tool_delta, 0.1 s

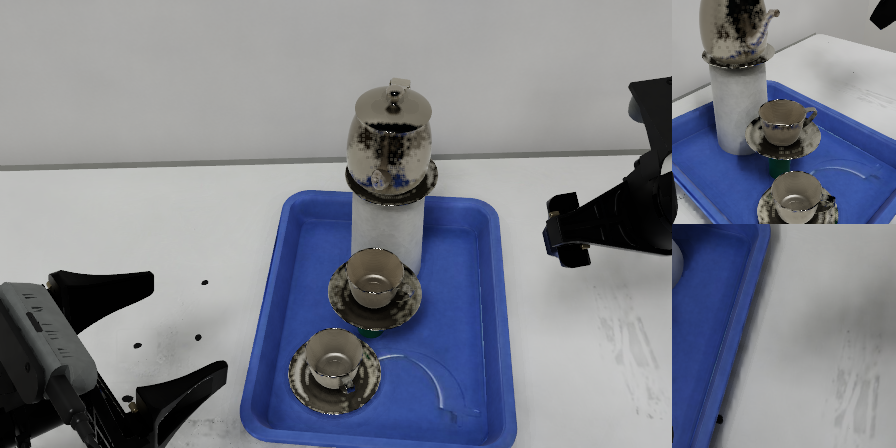R 220 432 392, -11 84 53, 98 1 20, 99. L -133 421 290, 75 25 61, 63 0 -77, 99. Camera 620, -2 73 68, 100 3 0

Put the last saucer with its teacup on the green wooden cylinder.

done
